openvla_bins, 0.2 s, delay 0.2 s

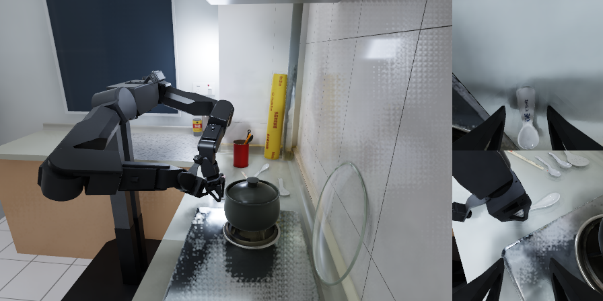R -93 149 1041, 44 40 80, 82 19 -54, 49. L -27 202 1191, 30 94 16, 21 -23 95, 45. Camera 614, 0 -94 -34

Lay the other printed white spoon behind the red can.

128 128 128 128 128 128 128 128 128 128 127 128 127 0
